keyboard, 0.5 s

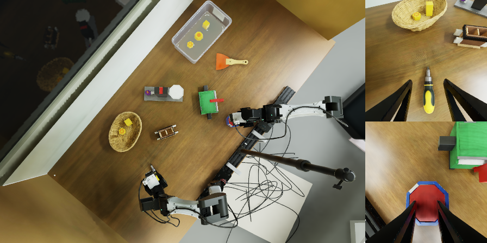R 293 1360 88, -51 86 -10, -16 2 99, 36. L -157 1319 -205, -35 72 60, 86 0 50, 54. Camera 1424, 0 100 6, 100 0 0

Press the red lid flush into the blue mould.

R> a13 r43 k1 j12 z57 L> z39
